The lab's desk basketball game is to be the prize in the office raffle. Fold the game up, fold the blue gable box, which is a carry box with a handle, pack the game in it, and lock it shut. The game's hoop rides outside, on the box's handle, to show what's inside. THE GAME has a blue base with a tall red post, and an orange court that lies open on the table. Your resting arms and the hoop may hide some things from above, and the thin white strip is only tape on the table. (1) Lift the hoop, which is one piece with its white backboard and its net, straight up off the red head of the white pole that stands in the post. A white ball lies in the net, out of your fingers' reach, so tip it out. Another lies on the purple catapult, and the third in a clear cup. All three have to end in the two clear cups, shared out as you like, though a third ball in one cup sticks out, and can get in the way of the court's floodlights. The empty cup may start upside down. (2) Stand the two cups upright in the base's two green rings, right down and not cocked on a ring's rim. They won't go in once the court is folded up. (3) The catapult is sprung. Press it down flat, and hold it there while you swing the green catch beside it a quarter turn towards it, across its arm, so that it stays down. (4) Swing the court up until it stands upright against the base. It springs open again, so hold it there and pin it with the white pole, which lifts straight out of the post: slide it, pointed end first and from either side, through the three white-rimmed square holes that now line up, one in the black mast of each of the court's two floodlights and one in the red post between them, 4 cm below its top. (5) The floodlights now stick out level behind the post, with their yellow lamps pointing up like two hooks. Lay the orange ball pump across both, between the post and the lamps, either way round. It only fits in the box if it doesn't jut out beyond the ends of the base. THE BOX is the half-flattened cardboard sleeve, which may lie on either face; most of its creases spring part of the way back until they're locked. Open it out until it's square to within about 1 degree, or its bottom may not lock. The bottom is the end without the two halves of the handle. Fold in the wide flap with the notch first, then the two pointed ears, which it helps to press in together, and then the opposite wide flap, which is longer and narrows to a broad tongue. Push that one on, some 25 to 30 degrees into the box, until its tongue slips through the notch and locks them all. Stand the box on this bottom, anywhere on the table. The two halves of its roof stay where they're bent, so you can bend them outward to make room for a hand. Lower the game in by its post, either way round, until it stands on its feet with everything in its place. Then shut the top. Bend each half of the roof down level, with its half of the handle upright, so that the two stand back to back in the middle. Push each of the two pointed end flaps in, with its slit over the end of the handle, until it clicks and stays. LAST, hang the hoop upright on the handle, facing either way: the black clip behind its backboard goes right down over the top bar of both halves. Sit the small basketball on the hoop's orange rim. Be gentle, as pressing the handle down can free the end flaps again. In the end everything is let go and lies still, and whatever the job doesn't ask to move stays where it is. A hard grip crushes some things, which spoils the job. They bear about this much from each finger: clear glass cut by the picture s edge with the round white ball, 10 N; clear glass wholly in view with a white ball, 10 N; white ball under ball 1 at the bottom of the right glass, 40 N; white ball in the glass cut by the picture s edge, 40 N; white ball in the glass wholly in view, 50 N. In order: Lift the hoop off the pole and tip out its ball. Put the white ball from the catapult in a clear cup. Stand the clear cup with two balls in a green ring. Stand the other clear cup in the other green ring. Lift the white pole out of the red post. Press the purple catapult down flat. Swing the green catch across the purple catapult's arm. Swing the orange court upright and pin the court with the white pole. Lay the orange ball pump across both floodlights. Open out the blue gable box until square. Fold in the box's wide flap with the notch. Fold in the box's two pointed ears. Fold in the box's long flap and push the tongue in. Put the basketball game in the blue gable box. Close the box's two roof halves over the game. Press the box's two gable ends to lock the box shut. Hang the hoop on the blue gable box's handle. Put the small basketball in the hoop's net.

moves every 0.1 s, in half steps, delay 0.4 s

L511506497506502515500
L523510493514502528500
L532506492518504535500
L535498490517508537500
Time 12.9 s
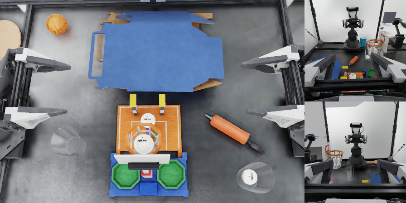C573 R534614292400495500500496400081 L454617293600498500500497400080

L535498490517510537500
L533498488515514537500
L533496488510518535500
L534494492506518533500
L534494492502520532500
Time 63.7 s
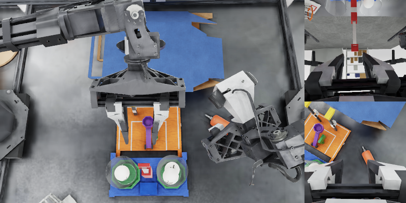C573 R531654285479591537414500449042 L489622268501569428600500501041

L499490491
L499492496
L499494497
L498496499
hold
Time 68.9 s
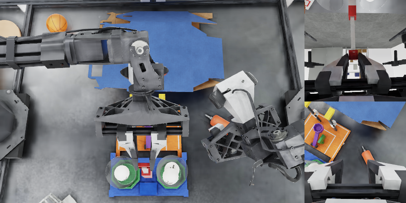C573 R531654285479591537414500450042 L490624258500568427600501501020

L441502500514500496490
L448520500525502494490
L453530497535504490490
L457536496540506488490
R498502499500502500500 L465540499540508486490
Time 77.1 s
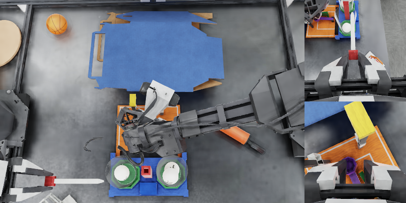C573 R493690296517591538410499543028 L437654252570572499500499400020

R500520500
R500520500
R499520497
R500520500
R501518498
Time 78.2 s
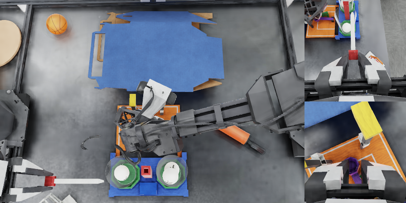C573 R492690296517591538409500542019 L437654252570572499500499400020

R501518498
R501516498
R501516498
R503516497
R501516498
R503518499
R503516499
R503516499
R501504496
R501494496
R502484494
R501476492
R504480489491498503493
R506482487482498509493
R508484484475500513491
R512488483475500513495
R510488482475500513492
R510490482475498511493
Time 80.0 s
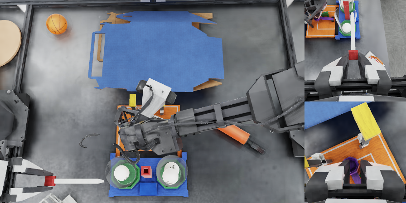C573 R492689296517592536409501542015 L437654252570572499500499400020

R502492482483498507500
R495494482490498505500
R489494482494498504500
R485494482
R481496481
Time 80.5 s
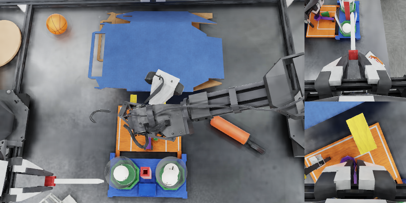C573 R493688294510598519410501543004 L437654252570572499500499400020

R479496480
R485498480
R487498481
R489500477
R491500476
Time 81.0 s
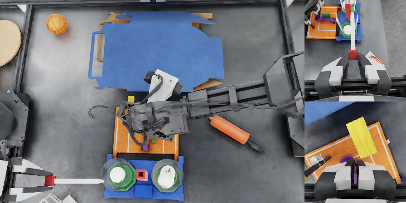C573 R491688293508598516410500543004 L437654252570572499500499400020

R490500473
R491502470
R493502470
R496500473
R499502477
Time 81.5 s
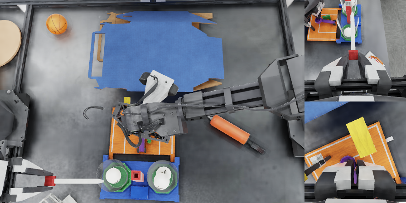C573 R488687292508598516410500543004 L437654252570572499500499400020

R499502477
R499502477
R499502477
R499502479
R501502485
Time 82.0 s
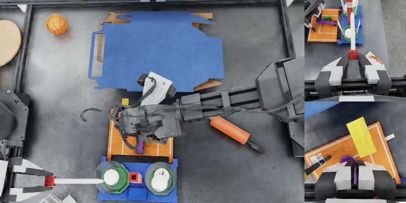C573 R488687291508598516410500543003 L437654252570572499500499400020

R501502492
R502502494
R503502497
hold
hold
R501502498500500500514
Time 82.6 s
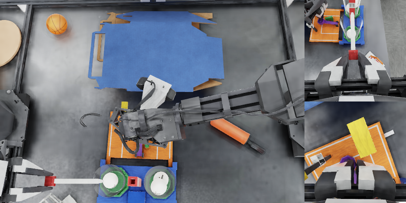C573 R487687289507598516409500542003 L437654252570572499500499400020

R501502498500500500506
R501502498500500500506
R500500506
R499500508
R499500510
R499500510503502497506
R497500510508502496506
R497498510513504494509
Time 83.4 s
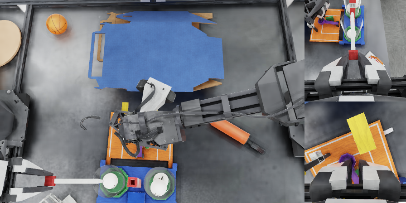C573 R487688287507599516409500542011 L437654252570572499500499400020

R497496510517504493506
R498496506520504492509
R501496504521504492506
R501494504523504493509
R500494506523504493506
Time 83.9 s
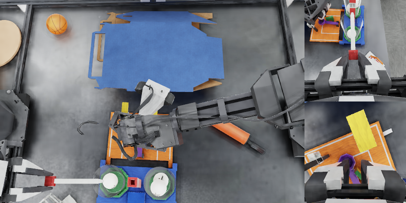C573 R488688288512597521410502543022 L437654252570572499500499400020

R499496504521504492508
R501498504520504492505
R497502503514502496500
R497510503507502498500
R495512503
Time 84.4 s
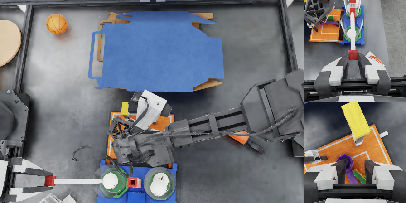C573 R489689287519591536411501545034 L437654252570572499500499400020

R495514503
R497510501
R497506501
R496504501
R497504503
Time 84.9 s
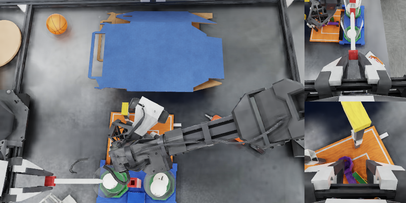C573 R489692288523588541411501546037 L437654252570572499500499400020

R495500503
R495500503499500502494
R493500502499500502494
R492500504499500502492
R494500504498500499495
R493500502498500499493
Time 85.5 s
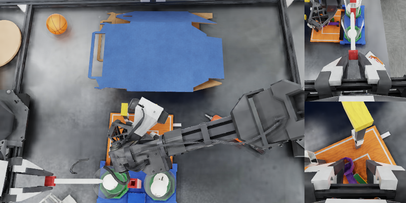C573 R489692288522588542411501546036 L437654252570572499500499400020

R494500504500500500495
R494500504500500500493
R494502504498500499495
R495500503
R497502503
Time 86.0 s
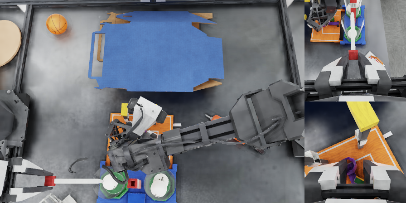C573 R488692289522588542411500546026 L437654252570572499500499400020

hold
hold
hold
hold
hold
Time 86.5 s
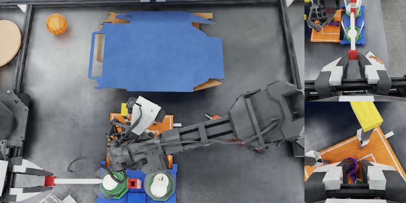C573 R487692289522588542411500546020 L437654252570572499500499400020

hold
R497490501
R497478501
R500470500
R500464500497500503500
R499466496489500509493
R498466493480500517493
R498470493473502518491
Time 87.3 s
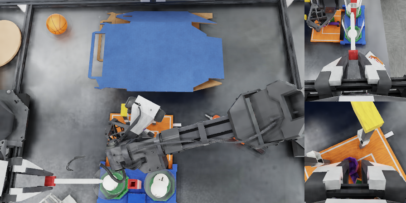C573 R487692289522588541411501546020 L437654252570572499500499400020

R499472496473502518494
R501474496473502518491
R502474494473502518493
R499474497480504515495
R497476501491504510495
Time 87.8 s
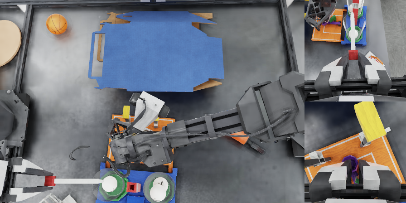C573 R487690286517594529411502546010 L437654252570572499500499400020

R495476503496502507495
R496476501498502506495
R496476501498502506495
R496478501498502506495
R495478503498502506495
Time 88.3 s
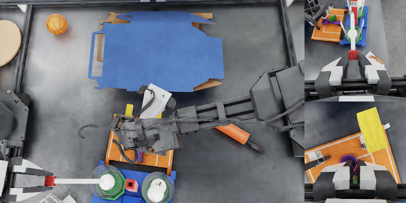C573 R488690285511598517411502545006 L437654252570572499500499400020

R496480507
R496484507
R498490508
R500496506
R501500504
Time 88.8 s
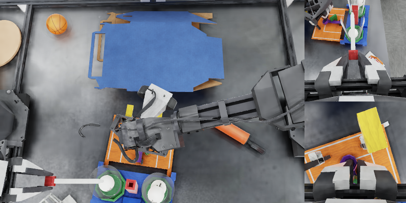C573 R488688284510598515411502545006 L437654252570572499500499400020

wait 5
R499500504
hold
hold
hold
hold
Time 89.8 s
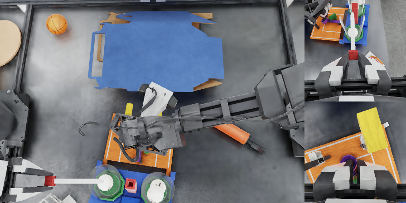C573 R488687285509598515411501546006 L437654252570572499500499400020

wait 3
R499502502503498499495
R498504506505494497495
R496504507506492496495
R494508504506490496495
R496514507506490494495
R498522506507490492495
R500524506505492491495
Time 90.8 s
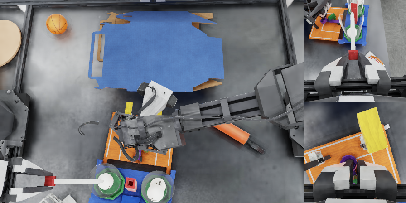C573 R487686286509598518410500544006 L437654252570572499500499400020

R501526503504492493495
R500528500504494495495
R503532499502496494495
R503526497501498496506
R502522494
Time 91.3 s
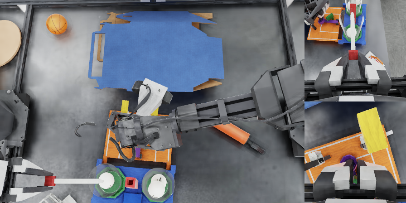C573 R487686288510597521408501540006 L437654252570572499500499400020

R504520495
R504520495
R504520495
R506522496501498496514
R502516494
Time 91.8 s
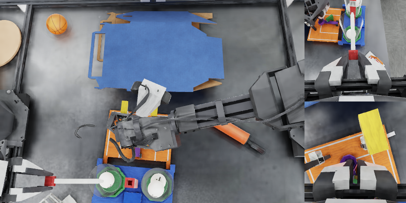C573 R486687288510597522408501539006 L437654252570572499500499400020

R504512495
R505510497501498496491
R504508501501500496490
R504506499499500497494
hold
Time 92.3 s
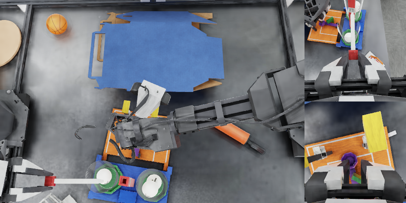C573 R486689288510597522408501538019 L437654252570572499500499400020

hold
hold
R501500498500500500507
R500500500500500500507
hold
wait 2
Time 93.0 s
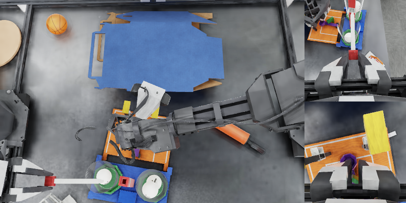C573 R487690288511597523408502538012 L437654252570572499500499400020

hold
R500498500
R500494500
R500486500
R500476500
R497470501
R494468500
R491470501
R492474499498502506500
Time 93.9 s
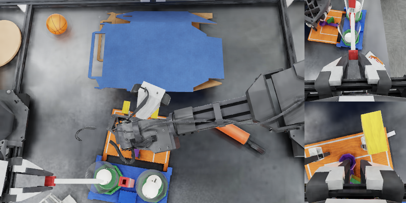C573 R487690288512597522408503538016 L437654252570572499500499400020

R490476497497506510495
R492476493495510509495
R494476492492512510493
R496480492492512510495
R496482492492514510492
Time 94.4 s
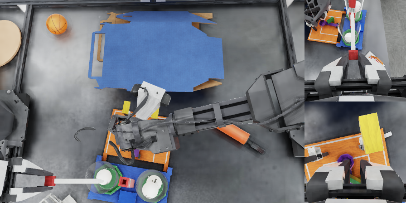C573 R488689287514597522408504538015 L437654252570572499500499400020

R496484492492514510494
R499484497496510507500
R498484499496506505500
R498484499
R496484499
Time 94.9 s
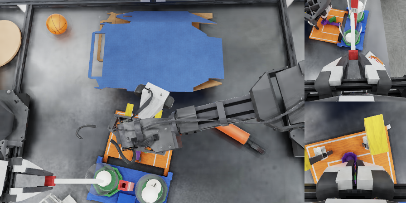C573 R487688285510598517411502545001 L437654252570572499500499400020

R497486501
R496484499
R497488501
R496490505
R499494504
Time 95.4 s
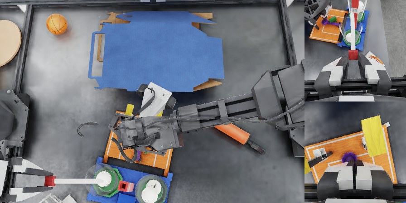C573 R488688285510598516411501546000 L437654252570572499500499400020

R499498504
hold
hold
hold
R501502496502510501500
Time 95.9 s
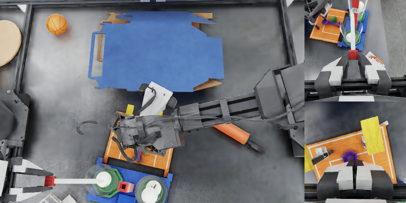C573 R487686284509599515412501547000 L437654252570572499500499400020

R497502491500518500500
R496506486500522500500
R496510480498520499500
R494516481499514497500
R492520480499510496500
R488520486499504496500
R488518486
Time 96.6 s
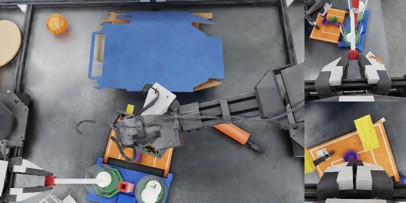C573 R487685284509599514419499558000 L437654252570572499500499400020

R491518489
R492518487
R490518486
R492518485
R495518484
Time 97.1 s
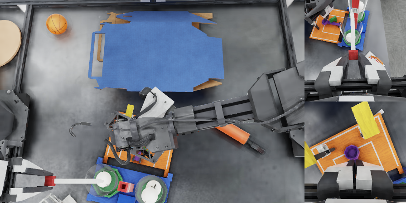C573 R484685282509599514422499562000 L437654252570572499500499400020

R493518483
R494516485
R498518487
R499516489
R501518492
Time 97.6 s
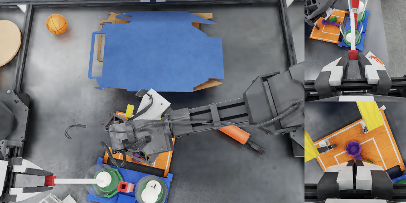C573 R482685281509599514421499562000 L437654252570572499500499400020

R501518492
R501518492
R502514492
R502508494
R502506494
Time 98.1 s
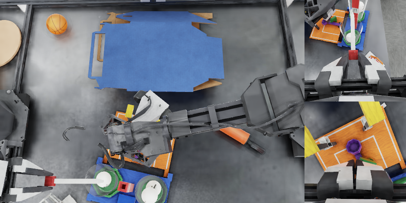C573 R482686280510599514421499562000 L437654252570572499500499400020

R502504494
R501502496
R501500496
hold
hold
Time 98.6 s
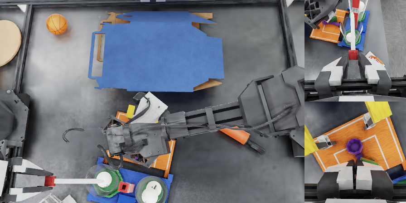C573 R482687280511599513421500562000 L437654252570572499500499400020

hold
hold
hold
R505498510500504500500
R510496520500506500500
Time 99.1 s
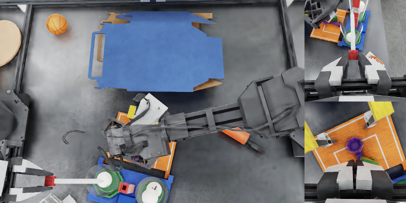C573 R482687279511599513421500561000 L437654252570572499500499400020

R520494521500506500500
R525488521
R525484508
R525486502
R520488498
R515486492
R506486494
